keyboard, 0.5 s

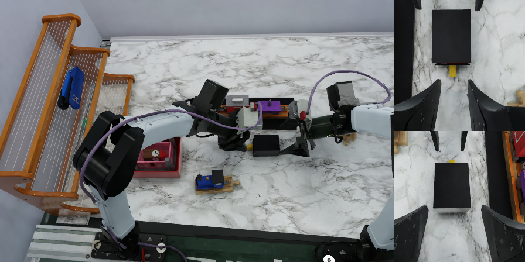R 152 816 426, -92 38 7, 5 -6 100, 75. L 43 818 427, 77 63 -4, -5 0 -100, 35. Camera 865, -10 86 50, 99 12 0

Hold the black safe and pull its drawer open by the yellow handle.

R> a13 f11 w2 j1 L> d8 f13 q1 x1
